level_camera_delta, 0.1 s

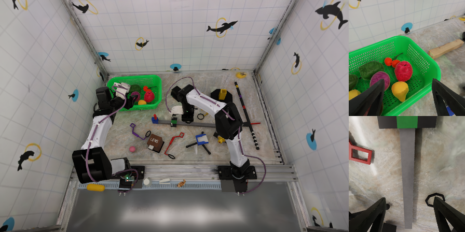R 54 863 477, 9 100 -1, 10 0 99, 56. L -261 720 556, 46 42 79, 86 0 -50, 56. Camera 945, -3 87 50, 100 4 0

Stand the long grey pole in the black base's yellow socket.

R505525498499499499495 L500500500500500500501
